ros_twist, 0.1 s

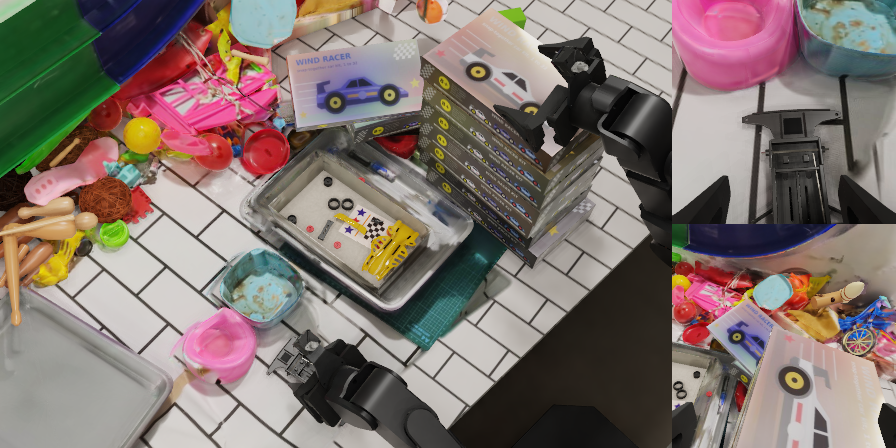R 463 -188 360, 96 4 -29, 14 -94 31, 99. L 445 222 45, 73 12 -67, 17 -99 1, 59. Camera 122 459 1151, 38 -34 -86, -67 -74 0

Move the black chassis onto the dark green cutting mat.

right_twist: {linear: {x: 0.000, y: 0.000, z: 0.000}, angular: {x: 0.00, y: 0.00, z: 0.00}}
right_gripper: {position: 0.099}
left_twist: {linear: {x: 0.013, y: -0.032, z: -0.014}, angular: {x: -0.01, y: 0.11, z: -0.02}}
left_gripper: {position: 0.060}
